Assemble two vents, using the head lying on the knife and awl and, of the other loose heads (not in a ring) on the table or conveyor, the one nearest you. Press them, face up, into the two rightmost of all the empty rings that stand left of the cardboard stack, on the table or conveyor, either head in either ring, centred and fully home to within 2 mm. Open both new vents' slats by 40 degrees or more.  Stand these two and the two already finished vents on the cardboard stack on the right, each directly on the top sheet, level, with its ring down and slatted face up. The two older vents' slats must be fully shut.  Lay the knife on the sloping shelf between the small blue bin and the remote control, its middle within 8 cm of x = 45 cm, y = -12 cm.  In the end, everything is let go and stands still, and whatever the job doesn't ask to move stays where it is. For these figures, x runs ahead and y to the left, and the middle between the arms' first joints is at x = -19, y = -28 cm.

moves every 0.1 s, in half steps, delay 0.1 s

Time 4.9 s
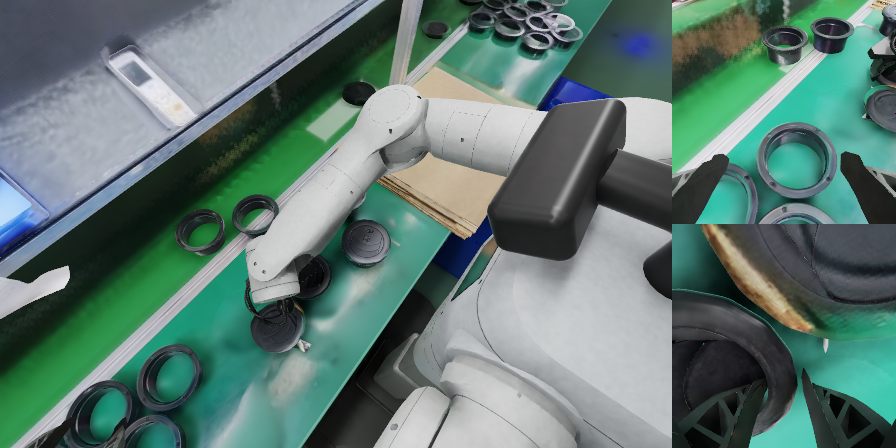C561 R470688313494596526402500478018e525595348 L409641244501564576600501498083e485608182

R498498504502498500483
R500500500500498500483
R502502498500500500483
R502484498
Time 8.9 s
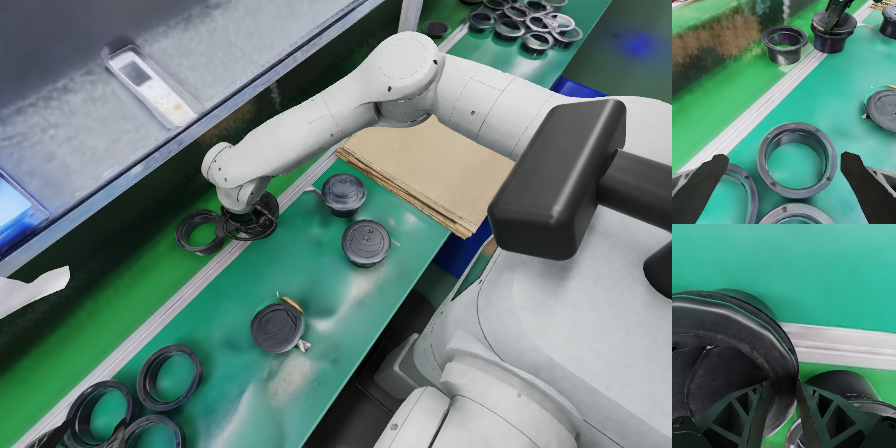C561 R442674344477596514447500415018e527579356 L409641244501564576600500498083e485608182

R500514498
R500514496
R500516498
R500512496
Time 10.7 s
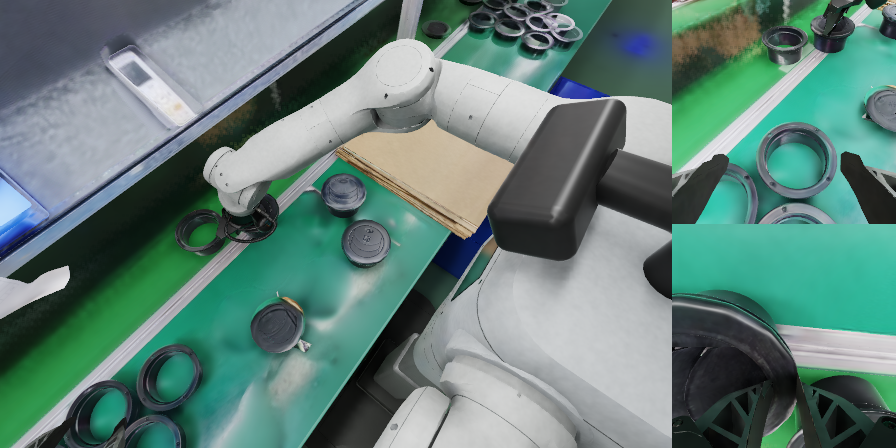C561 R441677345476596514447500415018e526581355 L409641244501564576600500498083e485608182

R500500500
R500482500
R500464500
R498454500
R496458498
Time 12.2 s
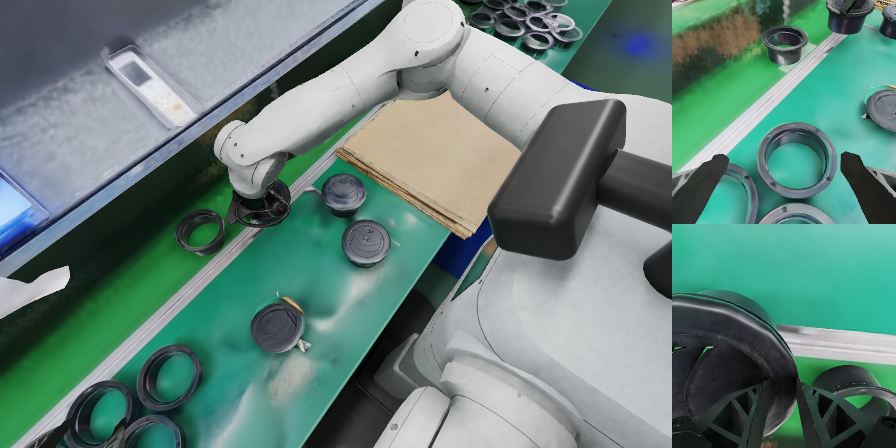C561 R455661349477596515446500416018e540571367 L409641244501564576600500498083e485608182

R610450541e614482567
R611470559e623502558
R606484565
R606494573
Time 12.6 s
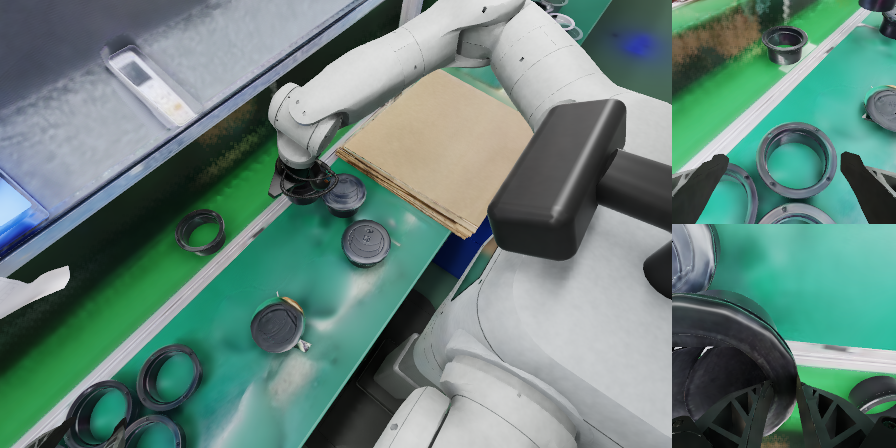C561 R475654358477596515447500415018e560567378 L409641244501564576600500498083e485608182

R603498580
R603500582e631524509
R603500582e630530497
R601502578
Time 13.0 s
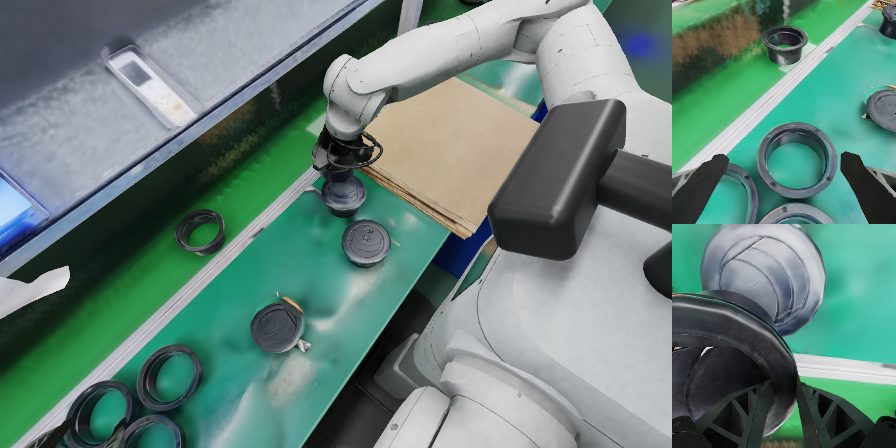C561 R496653375477596515447500415018e586569381 L409641244501564576600500498083e485608182

R601502578
R603502582
R603500584
R601500584
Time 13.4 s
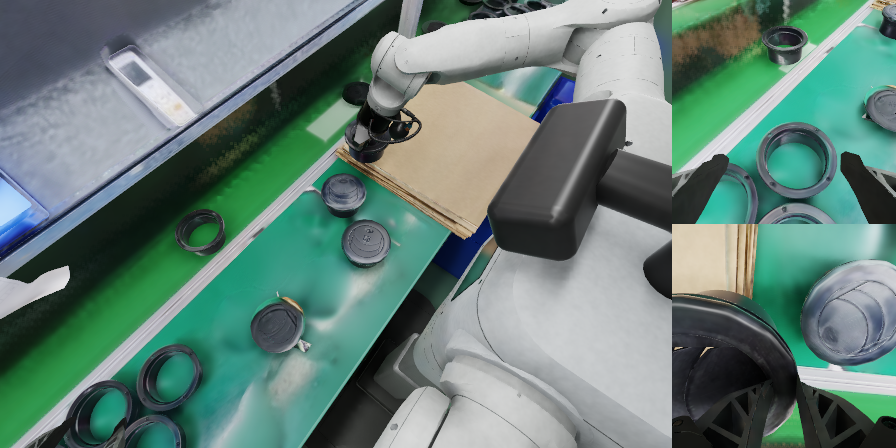C561 R517653392477596514448500415018e609572376 L409641244501564576600500498083e485608182

R601498586
R601502586504506506490
R560502551504506506490
R523504514
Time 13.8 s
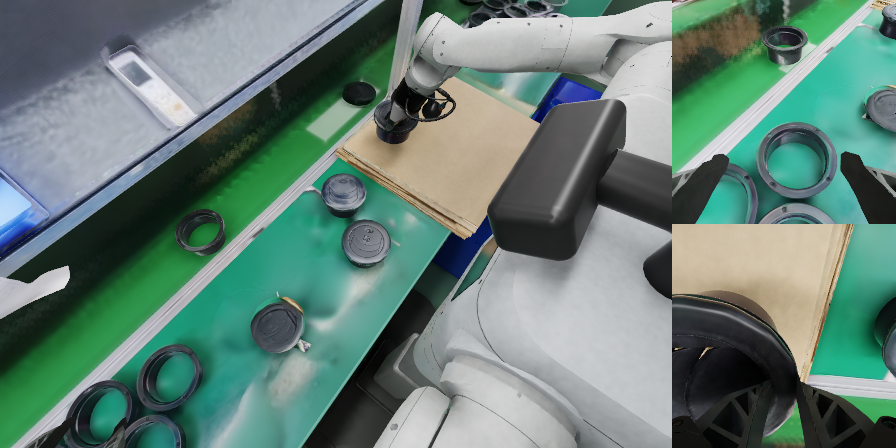C561 R537653408475595517446501416018e624575368 L409641244501564576600500498083e485608182

hold
hold
hold
R507504511500516500490
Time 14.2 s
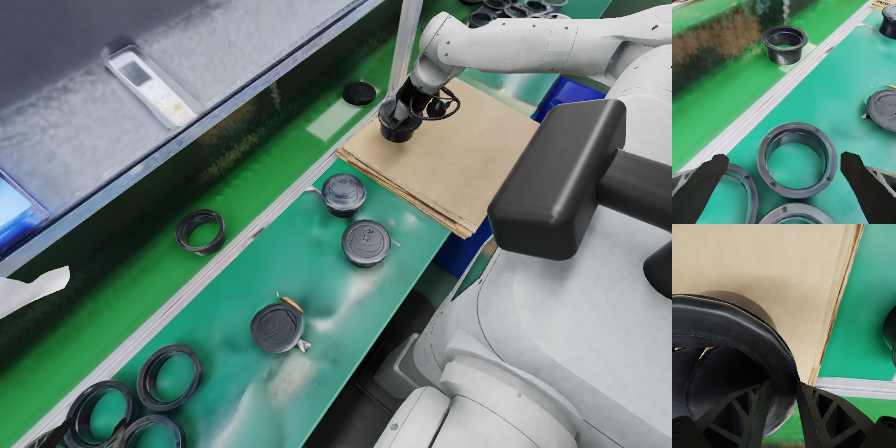C561 R538654409474595517446500416018e626575367 L409641244501564576600500498083e485608182

R516506523500532500490
R527510540500550500490
R536512551500566500490
R548516564500572498490
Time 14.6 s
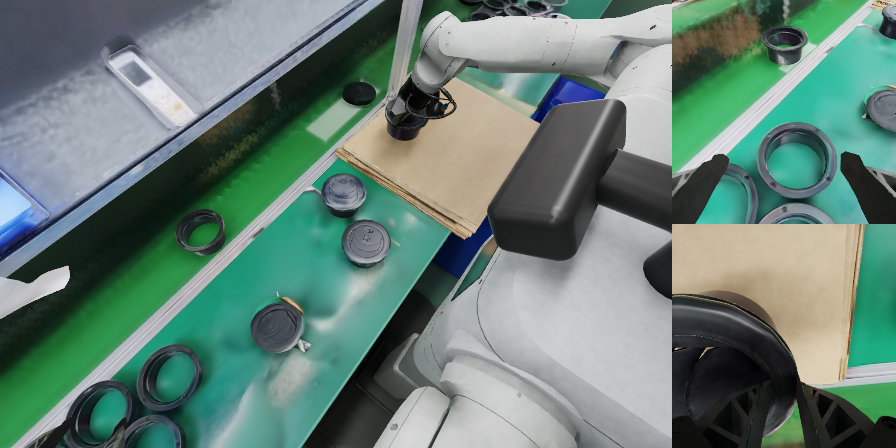C561 R542655415480595523424500435018e625575368 L409641244501564576600500498083e485608182

R552518572500572498490
R564522591500570498490
R573526604500570498490
R566530589500554498490
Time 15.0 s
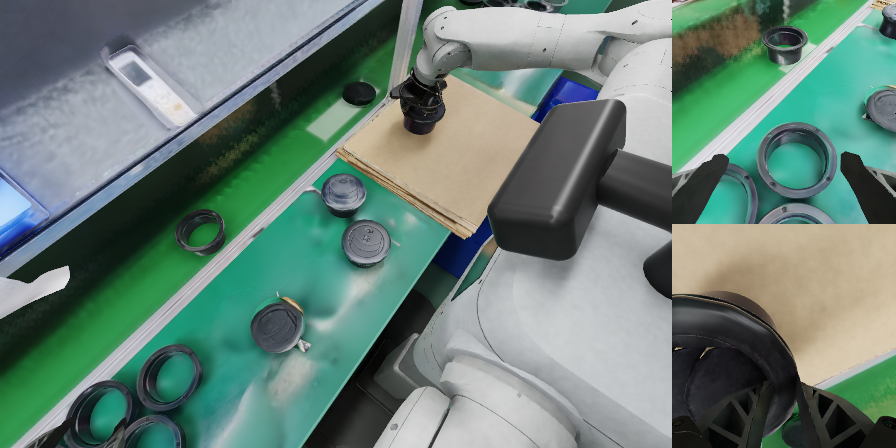C561 R553658431494595530402500482018e621574370 L409641244501564576600500498083e485608182

R549534564500538498490
R527540532500520500490
R511542511500506498490
R506534501
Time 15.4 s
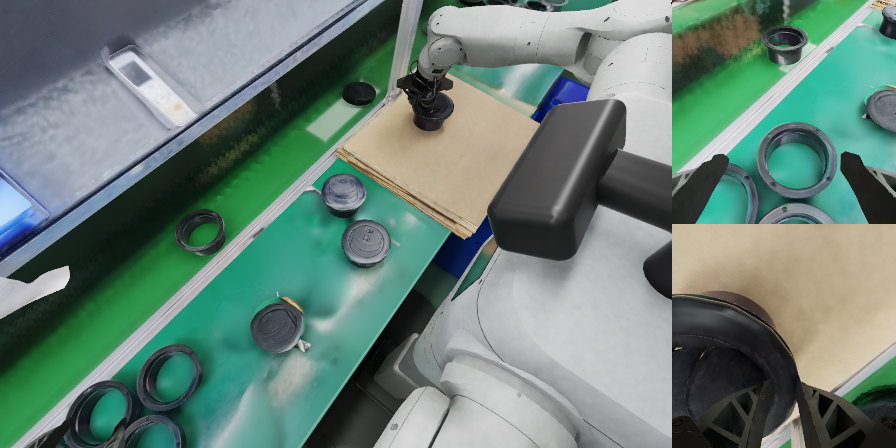C561 R561665442501595531400500505018e616575373 L409641244501564576600500498083e485608182

R504522502e496514500
R504510502e502512498
R504506498
R504504498
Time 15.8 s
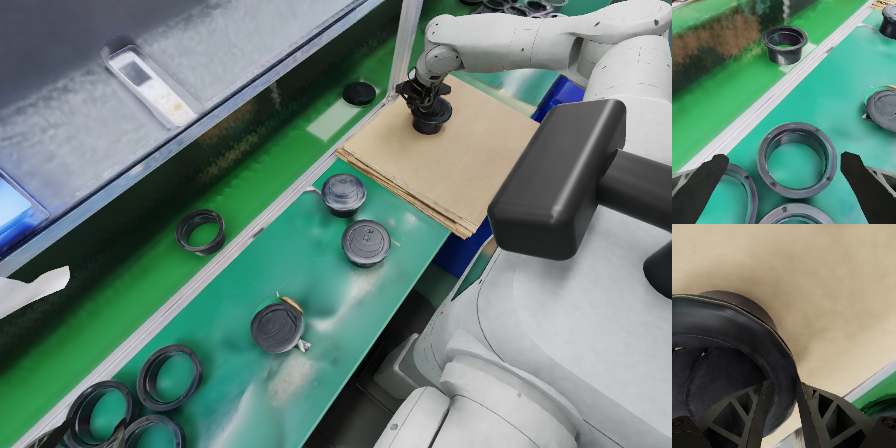C561 R561668443502595531400500505018e615577374 L409641244501564576600500498083e485608182

R504504498
R504504498
R504504498
R504504498
R502504498
R502504498498500500514
R502504498498500500514
R502502498500500500512
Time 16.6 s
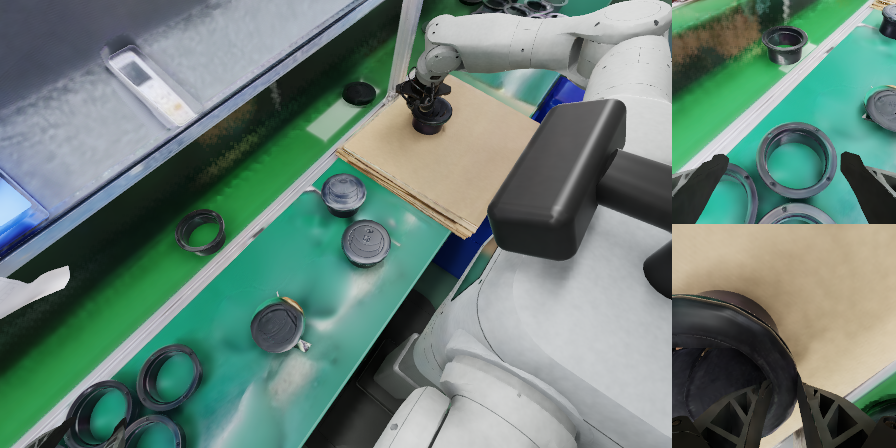C561 R561669443502595530400500505024e615577374 L409641244501564576600500498083e485608182

hold
hold
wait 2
R498506502496498500500
R496516504494494502500
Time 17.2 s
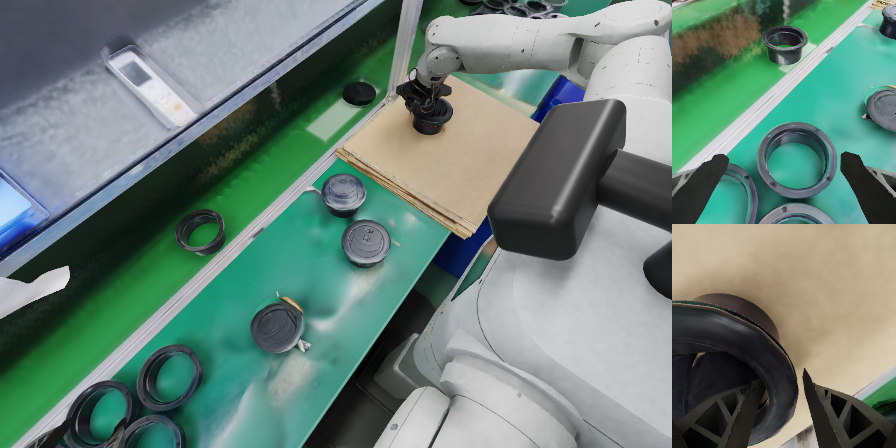C561 R561669442502595530400500504031e615577374 L409641244501564576600500498083e485608182

R498512502496496500500
R504506500
hold
hold
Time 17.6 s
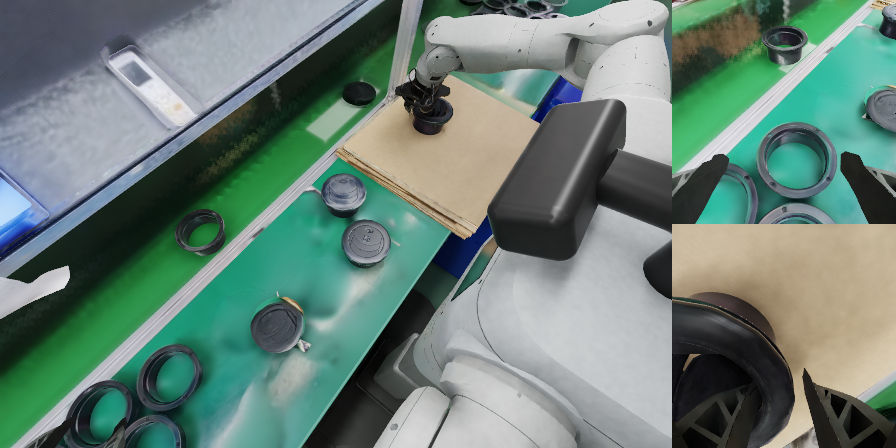C561 R561670443500596528400500502031e614577374 L409641244501564576600500498083e485608182

hold
R500474498
R500444498
R494424502500500504500
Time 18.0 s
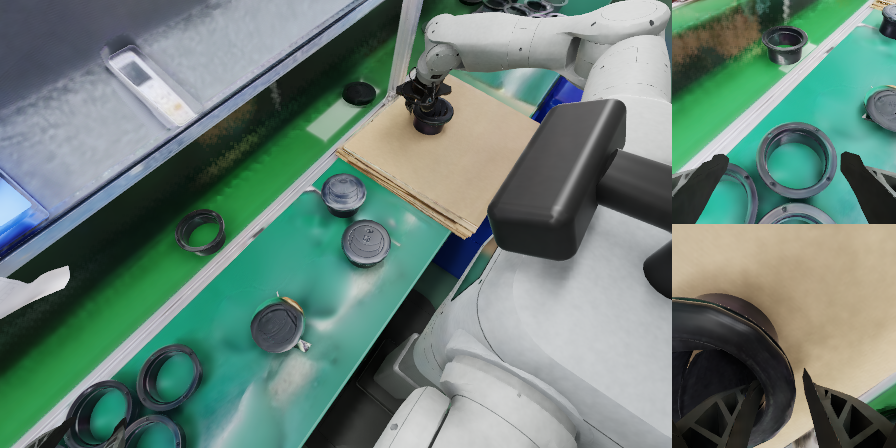C561 R561668442502596527400501502031e615577374 L409641244501564576600500498083e485608182

R494424502498502504500
R483448483497504506500
R467470463493506509500
R446488424489510509500
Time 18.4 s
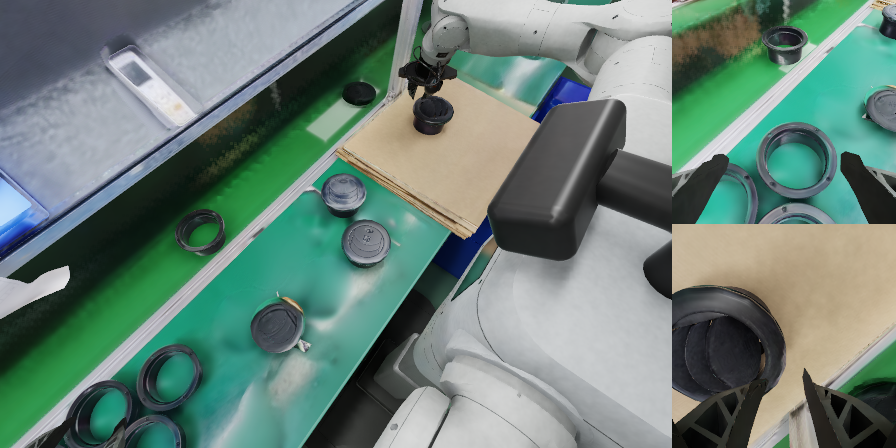C561 R559656440500597525400498505031e617575373 L409641244501564576600500498083e485608182

R428492402487512511500
R416496387483510511500
R418496386483510511500
R416496385483510511500
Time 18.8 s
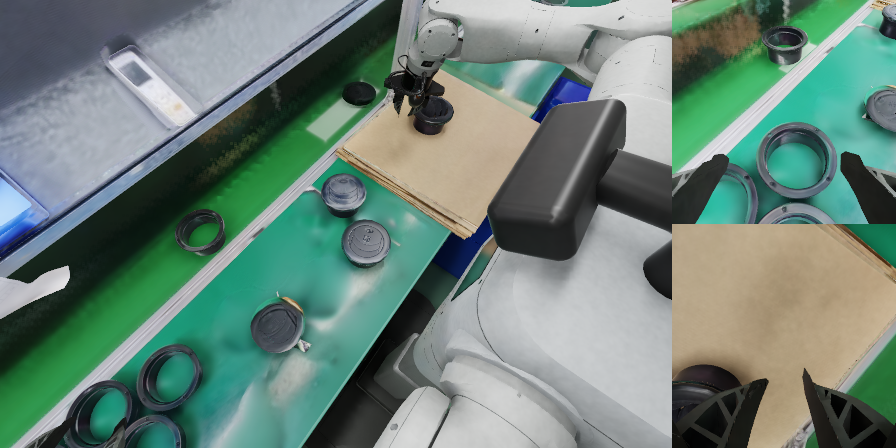C561 R545655420494599514401492515031e617575373 L409641244501564576600500498083e485608182

R418498382483512511500
R418498382483510511500e477518510
R418500382483510511500e473522512
R420502380483512509500
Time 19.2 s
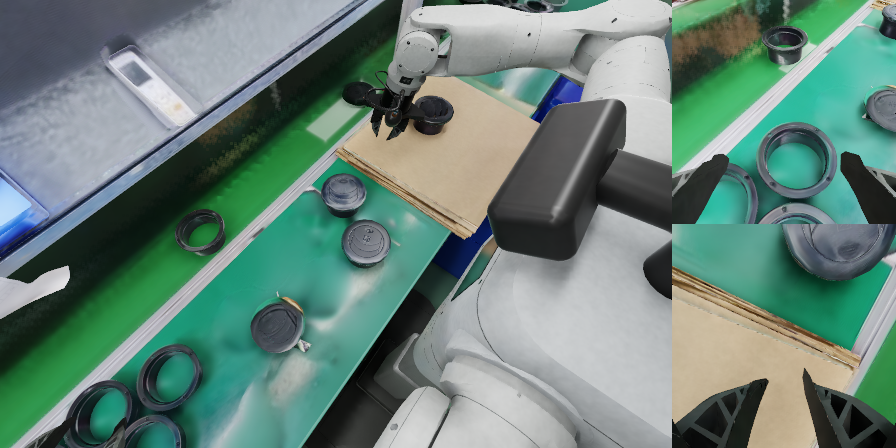C561 R529654397487599503404486526031e613576375 L409641244501564576600500498083e485608182

R420500380483510509500
R418498380483510509500
R420500382481510510500
R420500382481510510500
